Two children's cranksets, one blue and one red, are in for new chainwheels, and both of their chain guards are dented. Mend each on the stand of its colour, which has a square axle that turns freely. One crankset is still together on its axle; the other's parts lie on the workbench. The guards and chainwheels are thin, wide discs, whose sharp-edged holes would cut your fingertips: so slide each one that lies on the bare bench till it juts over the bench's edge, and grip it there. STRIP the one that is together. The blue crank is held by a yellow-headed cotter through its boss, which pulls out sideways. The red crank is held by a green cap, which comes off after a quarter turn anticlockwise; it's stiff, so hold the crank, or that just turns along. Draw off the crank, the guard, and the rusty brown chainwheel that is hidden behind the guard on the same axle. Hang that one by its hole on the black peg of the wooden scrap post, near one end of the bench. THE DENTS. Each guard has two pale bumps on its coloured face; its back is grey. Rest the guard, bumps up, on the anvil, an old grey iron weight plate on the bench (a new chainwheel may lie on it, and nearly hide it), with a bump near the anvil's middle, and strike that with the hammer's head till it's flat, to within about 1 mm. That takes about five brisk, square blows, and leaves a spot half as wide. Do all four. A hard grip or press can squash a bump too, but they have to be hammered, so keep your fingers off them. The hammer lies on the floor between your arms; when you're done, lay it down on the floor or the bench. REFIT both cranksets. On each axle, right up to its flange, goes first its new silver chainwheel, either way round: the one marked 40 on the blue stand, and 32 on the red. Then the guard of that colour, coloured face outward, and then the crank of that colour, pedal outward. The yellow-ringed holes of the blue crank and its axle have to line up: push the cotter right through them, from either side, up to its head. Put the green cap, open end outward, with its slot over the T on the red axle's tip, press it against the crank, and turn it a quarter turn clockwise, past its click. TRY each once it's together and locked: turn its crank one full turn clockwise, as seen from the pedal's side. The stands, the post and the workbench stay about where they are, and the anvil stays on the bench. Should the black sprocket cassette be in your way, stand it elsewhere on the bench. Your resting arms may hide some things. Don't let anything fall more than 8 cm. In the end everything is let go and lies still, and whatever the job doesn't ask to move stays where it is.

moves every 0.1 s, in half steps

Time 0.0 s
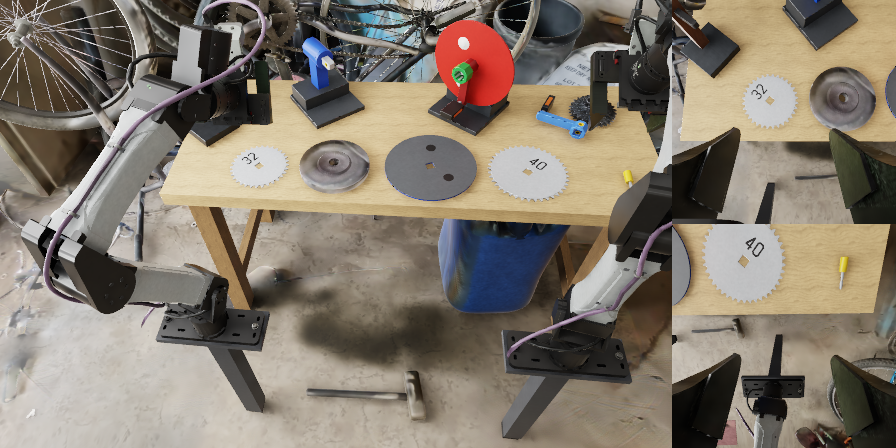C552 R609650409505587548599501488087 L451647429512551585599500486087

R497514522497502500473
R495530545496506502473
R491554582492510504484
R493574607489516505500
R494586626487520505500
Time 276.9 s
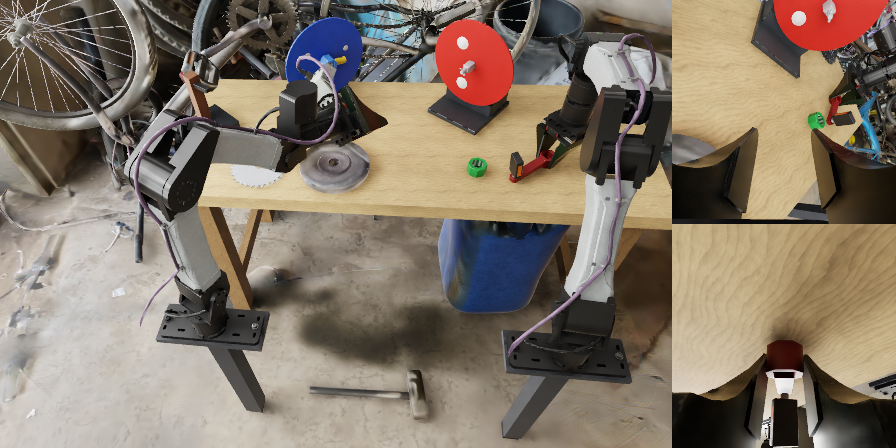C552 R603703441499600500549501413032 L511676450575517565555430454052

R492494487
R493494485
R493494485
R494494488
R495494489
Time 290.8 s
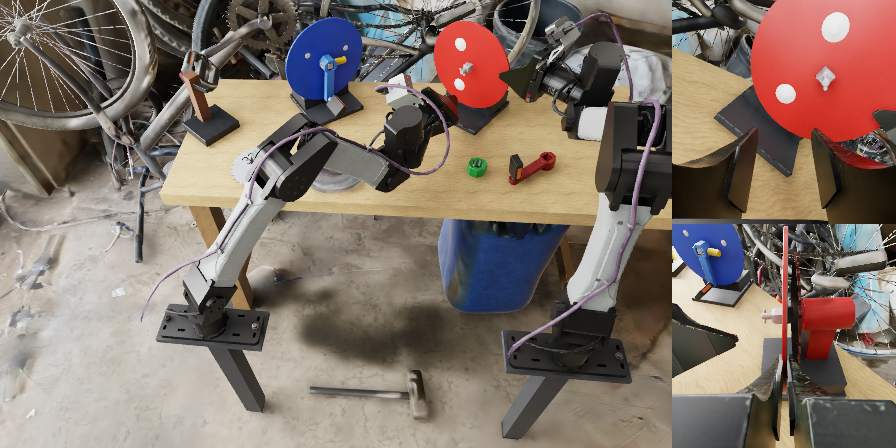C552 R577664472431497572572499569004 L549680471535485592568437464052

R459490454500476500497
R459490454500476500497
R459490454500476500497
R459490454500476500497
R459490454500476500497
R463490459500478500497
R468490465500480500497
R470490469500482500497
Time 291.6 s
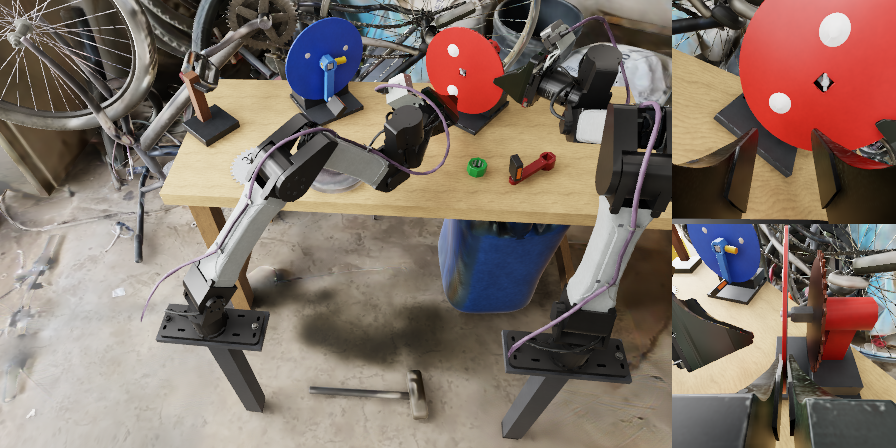C552 R573665468427497568568500573004 L549680471535485592568437464052

R487486484503490500497
R487486484503490500497
R487488484503490500497
R489488485503490500497
R488488486503490500497
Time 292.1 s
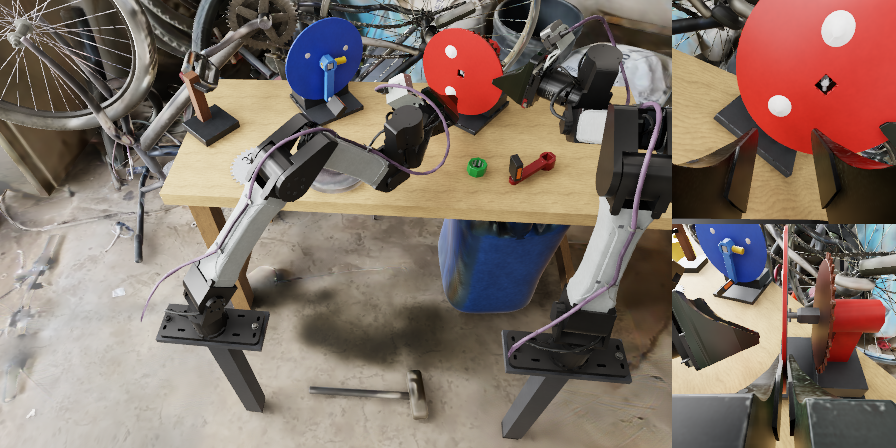C552 R571664465423497564564500577004 L549680471535485592568437464052

R495490494
R515492513503510500497
R525494520503516500497
R527494521503516500497
R522494521503514500497
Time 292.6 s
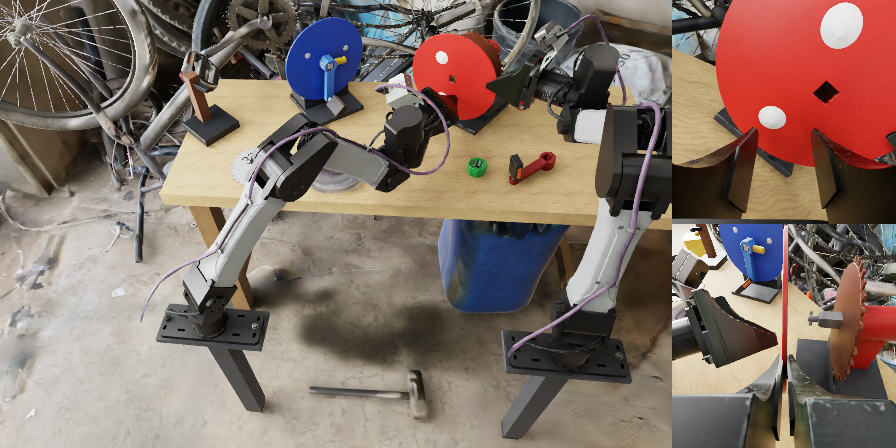C552 R568664463420498560560501580004 L549680471535485592568437464052

R519494518503514500497
R516494516503512500497
R514494512503508500497
R510494507
R505494503
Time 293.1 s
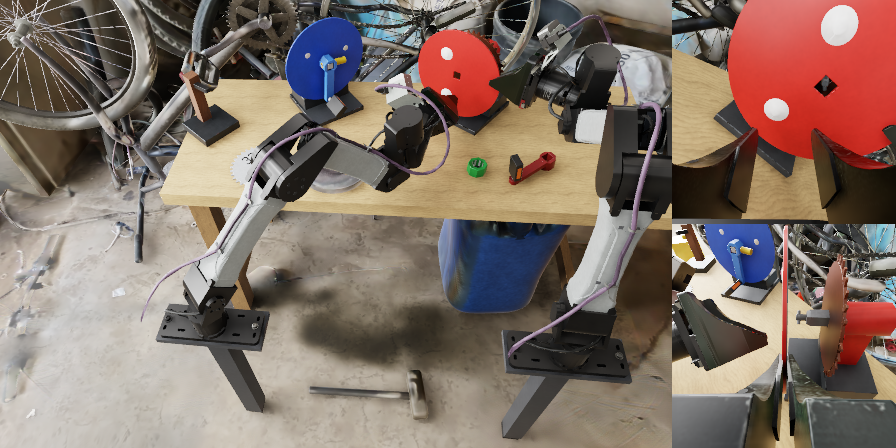C552 R570664465423497564564501577004 L549680471535485592568437464052

R502494501
R499494502
R499494502
R505494506
R512496514
R509502511
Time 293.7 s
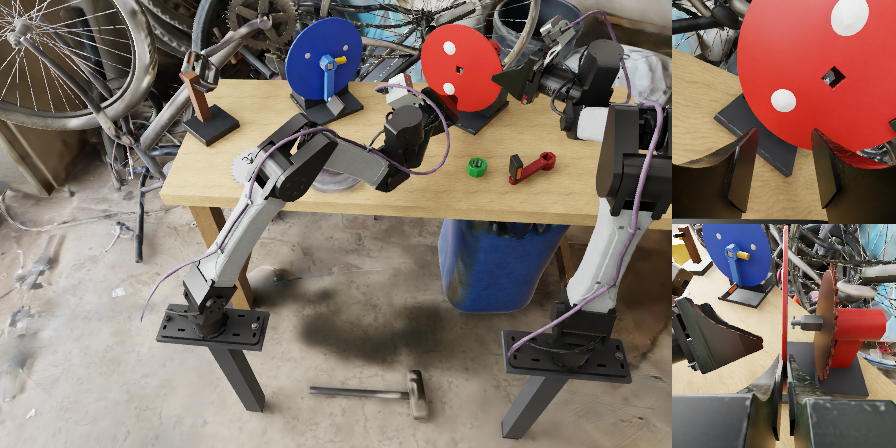C552 R572661466424496565565498576004 L549680471535485592568437464052

R501512506
R491524496494496501497
R484526491494496501497
R484526491494496501497
R486526492494496501497
R490526493
R490526493494498501497
R490526493494498501497
R490526493
R490522493
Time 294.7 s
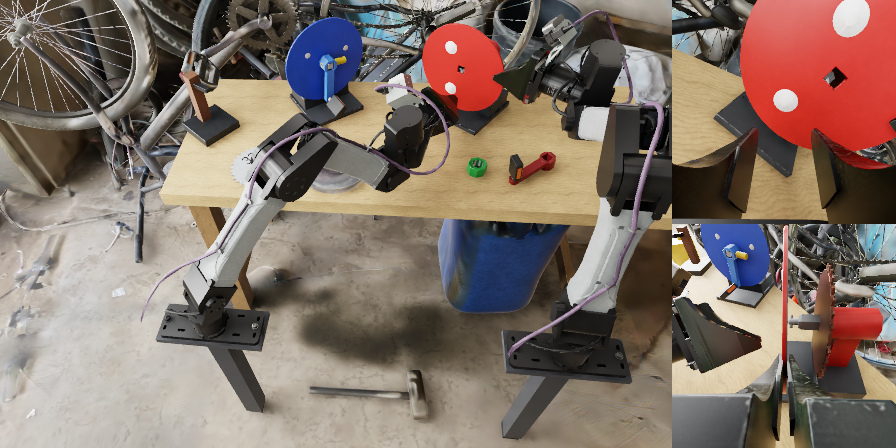C552 R572662466424497565565500576004 L549680471535485592568437464052

R491512496
R491506499
R494502501
R497500500
hold
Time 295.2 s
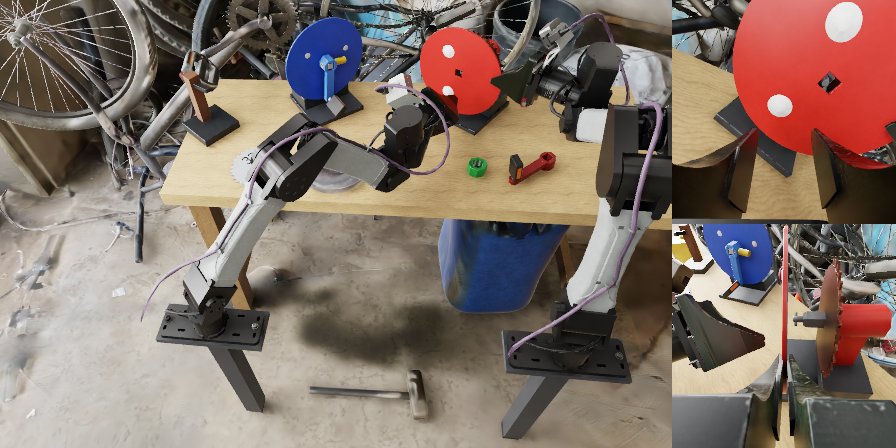C552 R571663466424497564564500577004 L549680471535485592568437464052

hold
hold
L488504475
L478510448
L472510412500500514513
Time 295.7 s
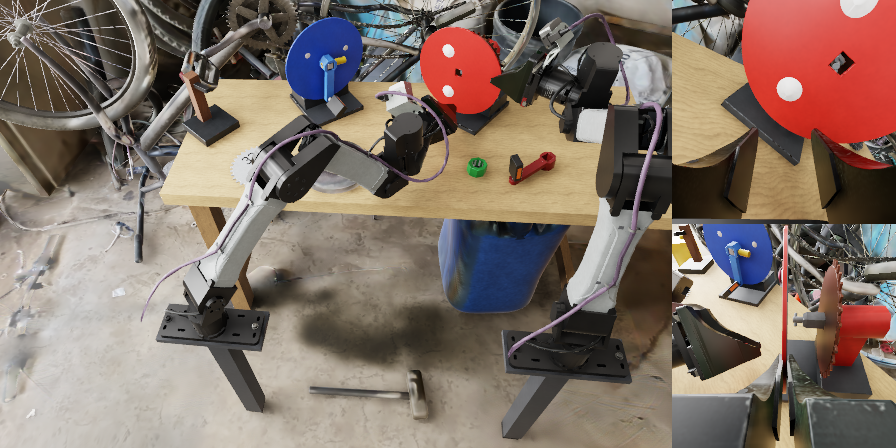C552 R571663466424497564564500577004 L548687467536490593571439465054

L471480389503502524513
R488502486 L477438366508504537508
R474502474 L479454350507504556500
R467496467490500510497 L479482343502504573500
R467476467486500520497 L476510341497502584500
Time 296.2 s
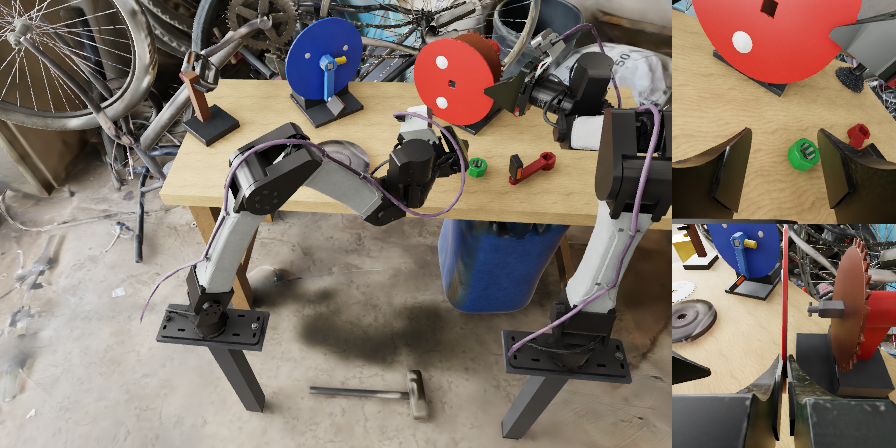C552 R567667462423499564564505577004 L550684436545499589582461459064

R472462473479502529497 L470530349491502592500
R474462474472504536497 L462538356485500597500
R473466476467504540497 L461540372481498599500
R470470476464504543497 L463532383479498595500
R471472479463506542497 L463550403474498592500
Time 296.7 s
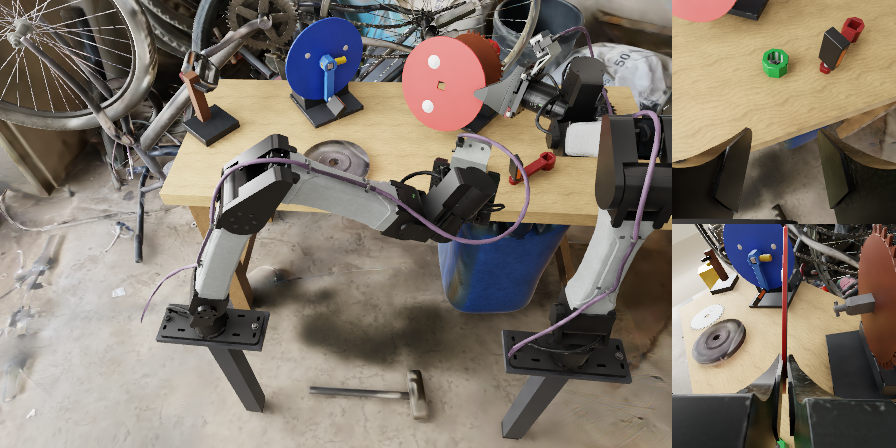C552 R561665458425496566562530573004 L555686406545530584588500453064

R471474479462506544497 L459592420468498597500
R472476480462506544497 L451648438464500607500
R474480482462506544497 L440674443459506610500
R474482482462506544497 L428676446455512605500
R474482482462506544497 L425664447452518596500
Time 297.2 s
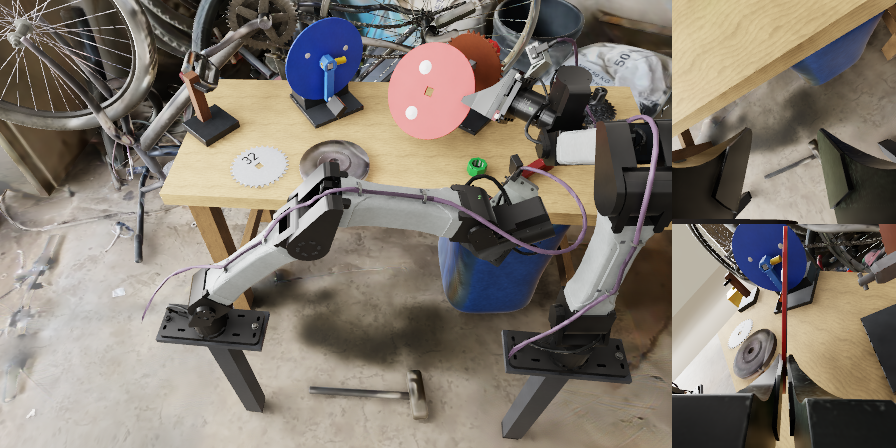C552 R555666455428496569554560559004 L558709394525565572576533444064

R473480483463504542497 L421664449448528583500
R474478484464504543497 L423668453444536576500
R473478483464504543497 L419674462443542563500
R474480482463506545497 L421680473443544550500
R472478480463506545497 L420682475449542537500
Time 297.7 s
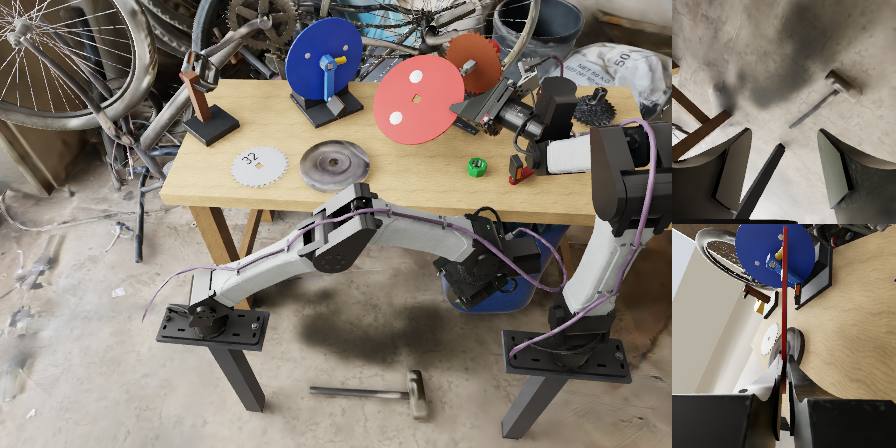C552 R549669452431499572539583539004 L546741385507590543547535419064

R472474480465504546497 L439682469457542523500
R476472483465504546497 L449680454464542513500
R477472484467506547497 L456676444468542507500
R483474486467506547497 L454672443470540504500
R486476488468506546497 L455670439474540502500
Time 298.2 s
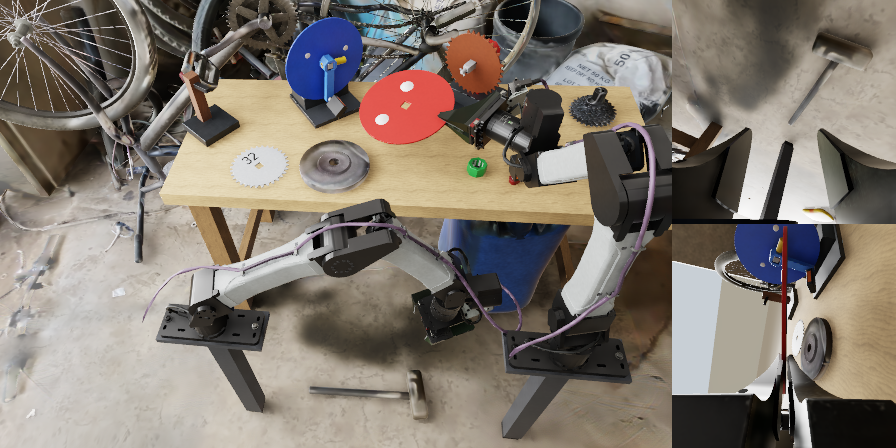C552 R543671448433501574519597515004 L534774378505597524525522406064

R498476496472508544497 L453668435476542500500
R506478502476508541497 L450666435474542499500
R508474503485506531497 L446662437474540499500
R506474502492504521497 L446658442474540499500
R503476502498502513497 L451636451477536498500
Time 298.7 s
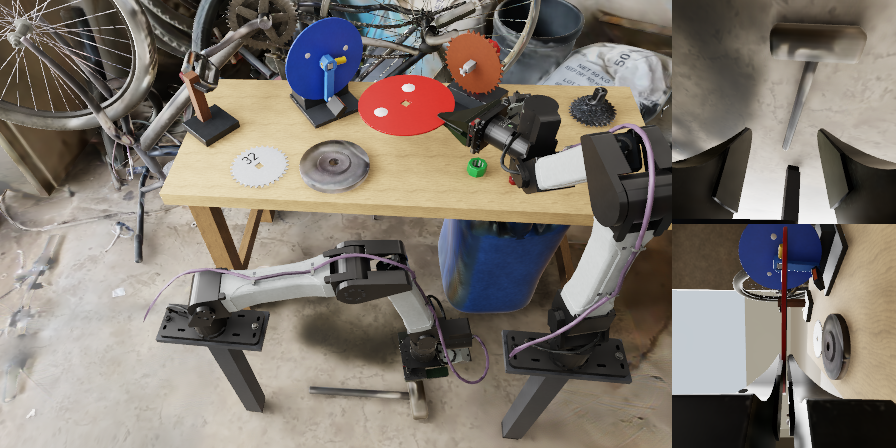C552 R543671448436501577504600502004 L524806368508599509502509400064

R503480500500502510497 L460616457480532498500
R503480500501500508497 L483580468483524496500
R501480498501500508497 L503554478486518492500
R501480498503500507497 L507538483489512495500
R501484498 L501534488491508499500
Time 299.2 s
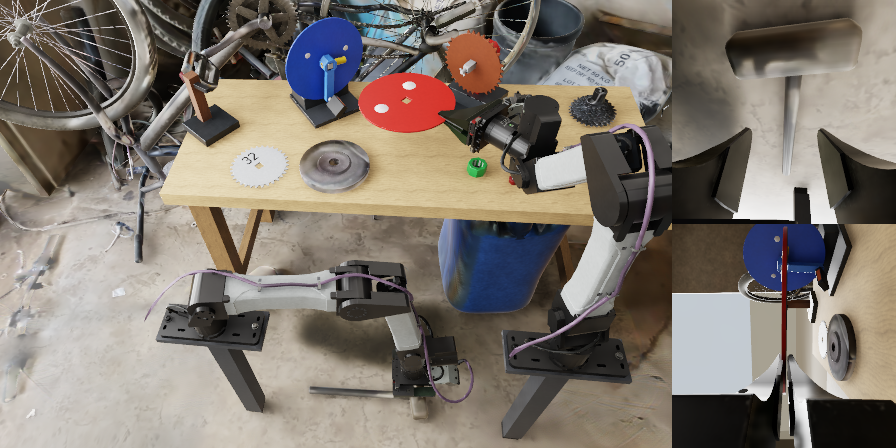C552 R544670448437500577501600501004 L522820364512599502491503400064

R501488498 L488526489493506503500
R500492500 L477518491494506505500
R500494500 L473510490494504508500
R500496500 L477508491494504505500
R500496500 L477508491494504505500
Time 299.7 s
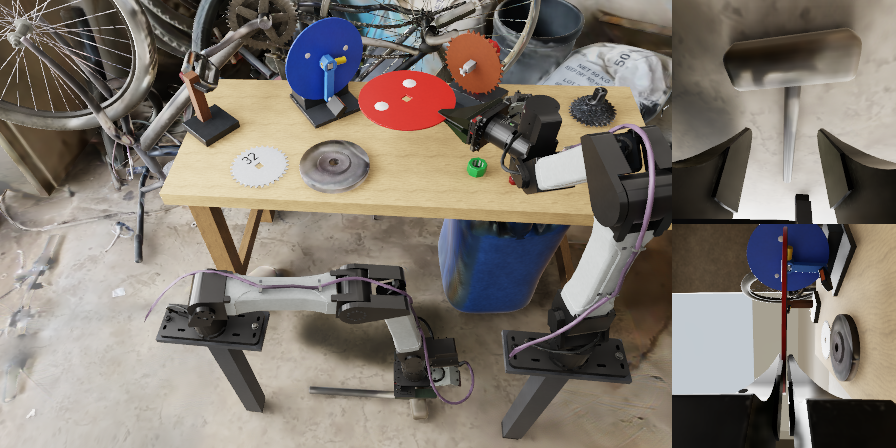C552 R544669448437499577500600502004 L522822364513599501490502401064

L477508491494504505500
L476508493495502507500
L476508495497502508500
L477506498498502506500
L481504499
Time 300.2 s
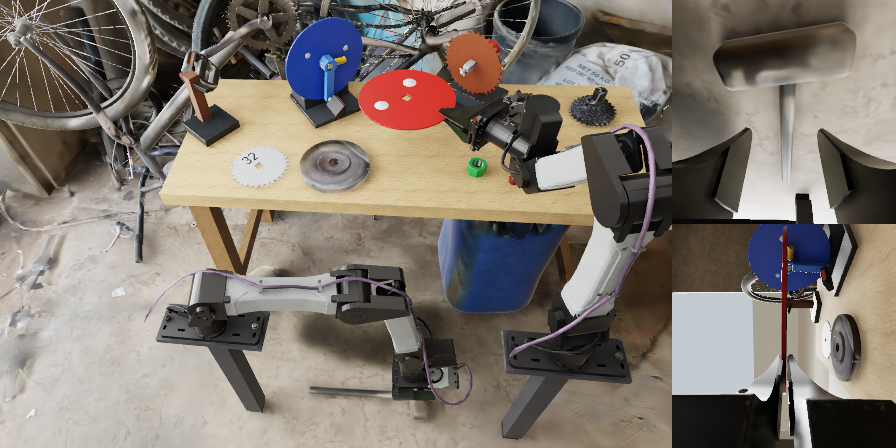C552 R544669448437498577500600502004 L521823363512599499488500401064

L488500499
hold
L504498501
L504498501
L504498501
L504498501
L504498501
L504498501
L504498501
L504498501
L504498501
L504498501
L504498501
L504498501
L504498501
L504504501
L503510500
L502516501
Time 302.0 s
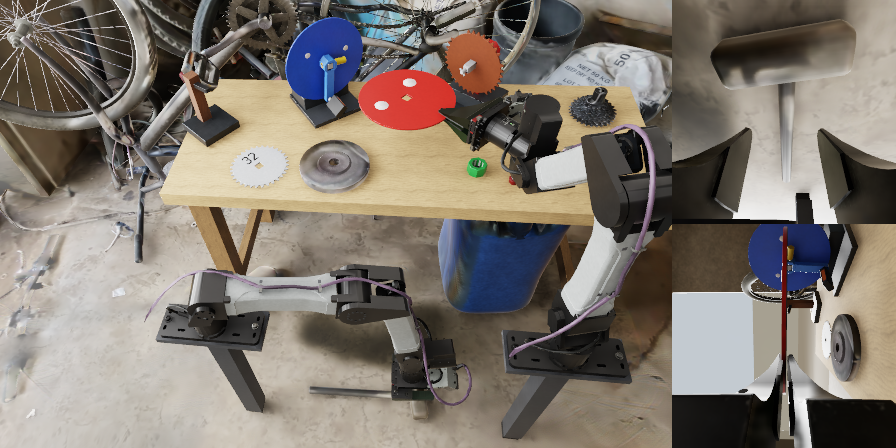C552 R544669448437498577500600502004 L521823363512599498488500401064

L493518500
L484522498
L483524500499498504500
L488526499
L488520499
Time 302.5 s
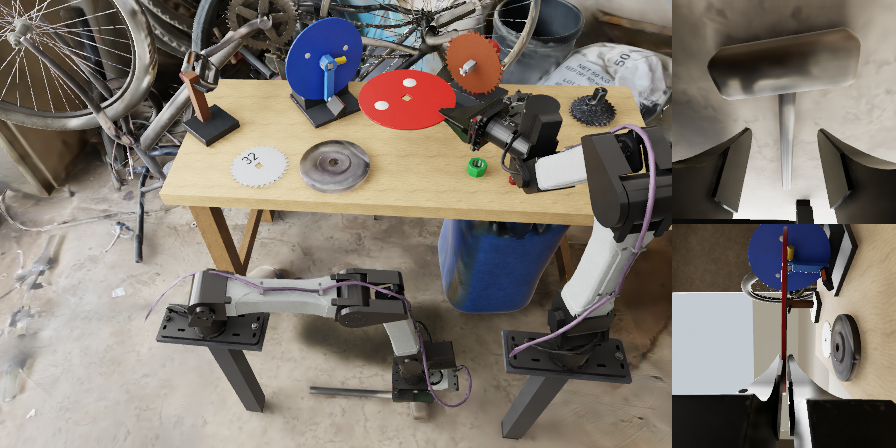C552 R544669448437498577500600502004 L522827363513599498488500401064

L486518500
L484520498501498506500
L486524500
L483520500500498507500
L477520498500498507500
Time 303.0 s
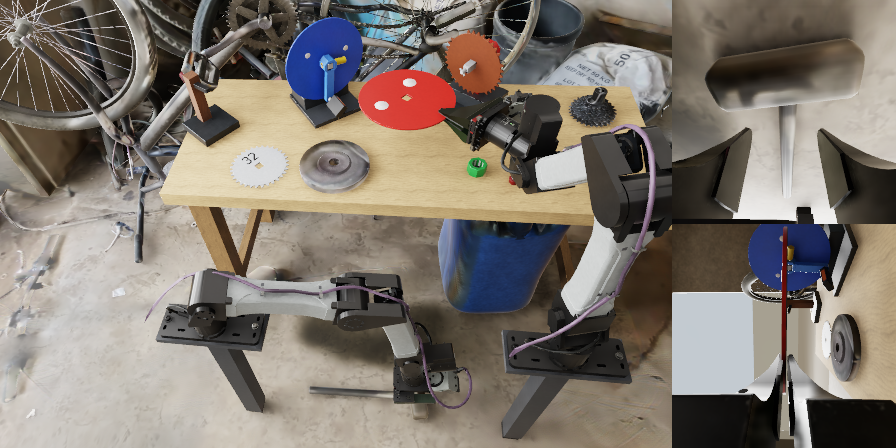C552 R544669448437498577500600502004 L523829363514599499488500401064

L477520498500498507500
L478524499500498507500
L478520499500498507500
L478520499500498507500
L478520499500498507500
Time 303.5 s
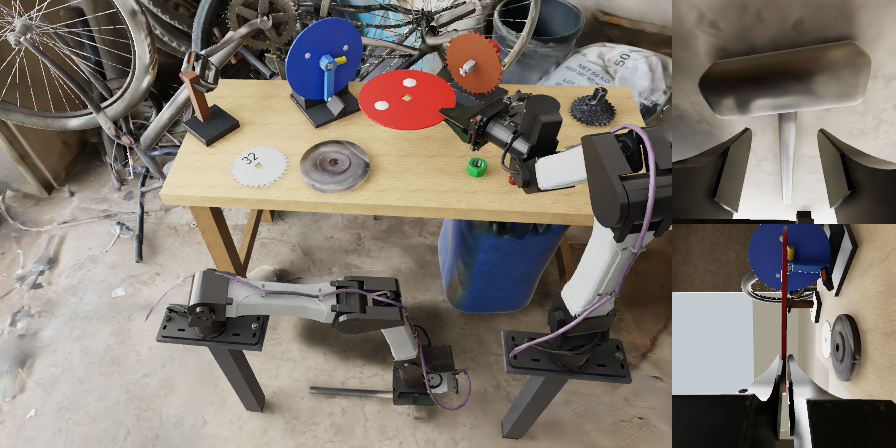C552 R544669448437498577500600502004 L522832363514599499488500401064

L481524499500498507500
L478520499499498509500
L476520500500498510500
L474520499500498510500
L477522498500498507500
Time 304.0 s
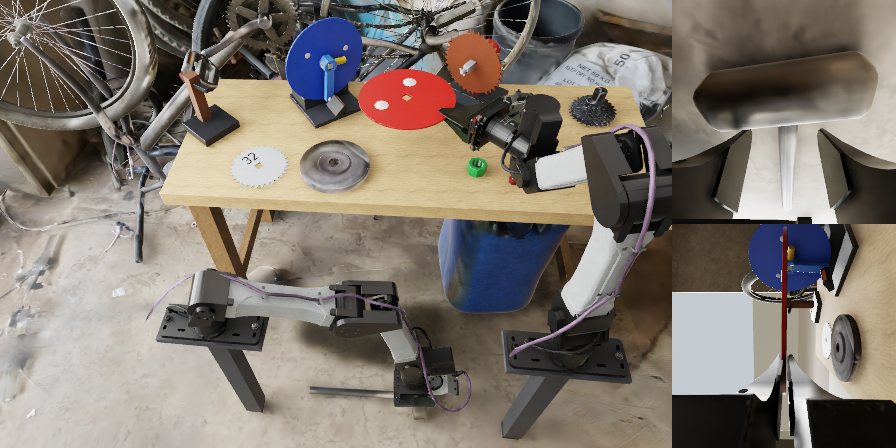C552 R544669448437498577499600502004 L523835363515599499488500401064

L474522499499498509500
L474522499499498509500
L477520498500498507500
L478518499500498507500
L478518499500498507500
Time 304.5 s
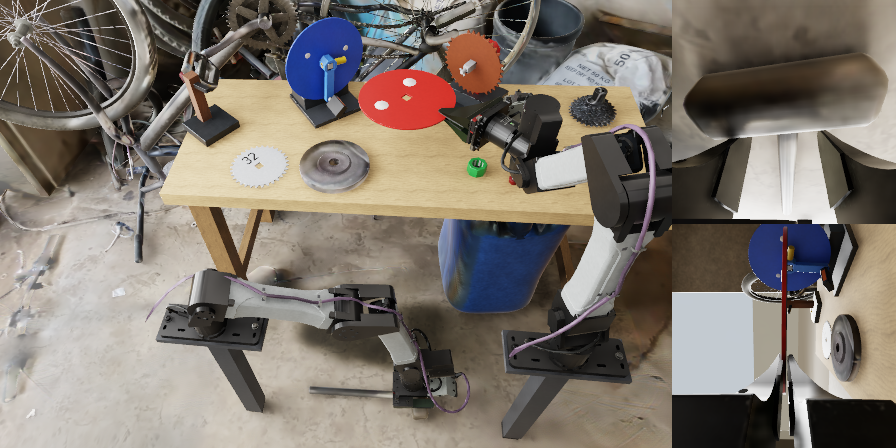C552 R544669448437498577500600502004 L522837363513599499488500401064

L481522499500498507500
L500500500500500500500
L500500500500500500500
hold
hold
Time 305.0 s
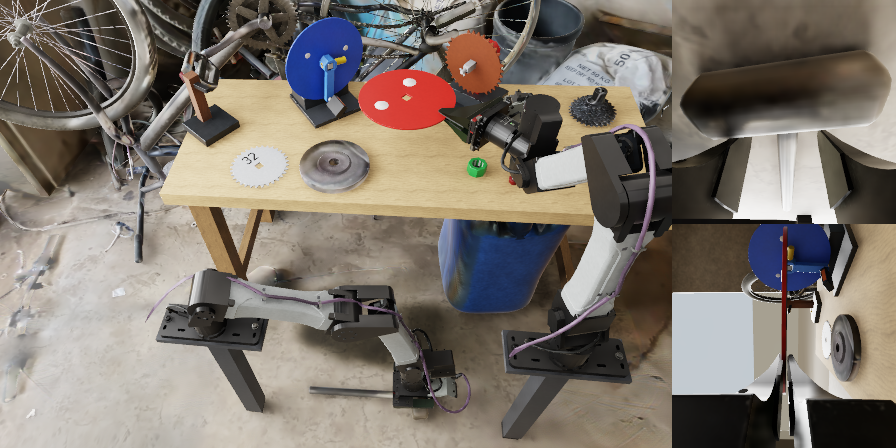C552 R544669448437498577500600502004 L522837363511599499488500401064

hold
L503502500
L503506500
L503506500501500498460
L503506500501500498460
L500506500500500500460
L502506501500500500474
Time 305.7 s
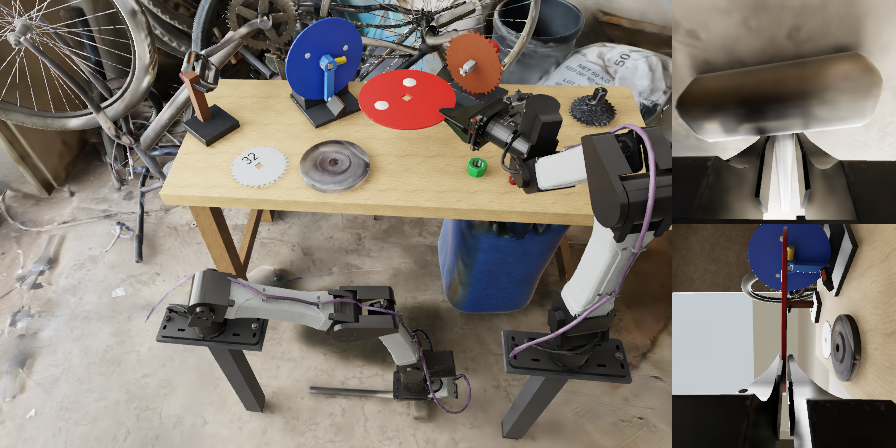C552 R544669448437498577500600502004 L522837362511599497488498401020

L501506506501500498480
L501506506503500500480
L501506506502500497480
L501478506
L501452506
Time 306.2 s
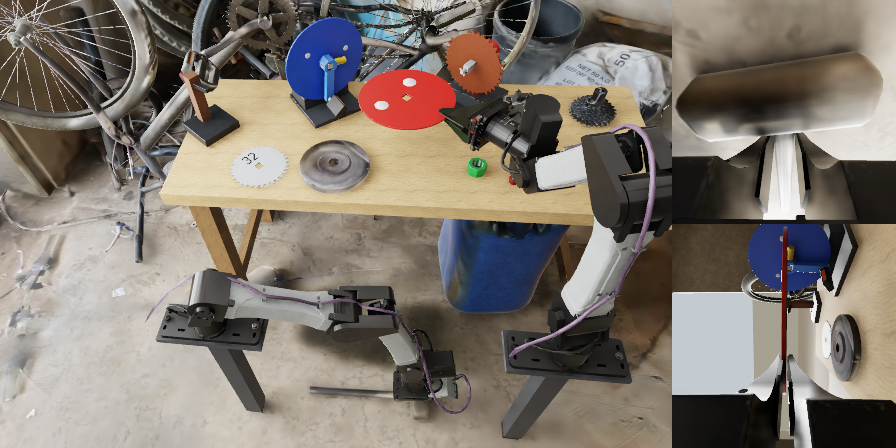C552 R544669448437498577500600502004 L521837362511599497488499401020

L500422507498496496490
L509394511496494495490
L536350515488486482490
L572314519481478465490
L593284524474470450490
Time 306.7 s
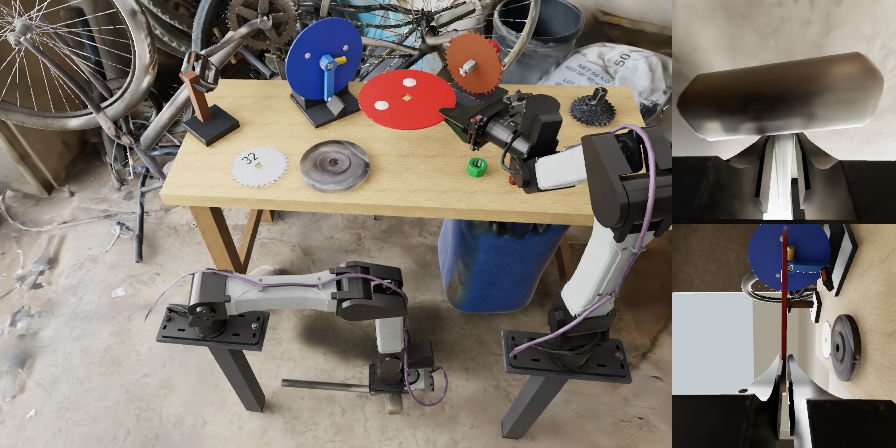C552 R544669448437498577500600502004 L506822363505600493492494400020

L598276525472466443490
L583278522468466441490
L560286516465468446490
L539292511464468450490
L529292508463468452490
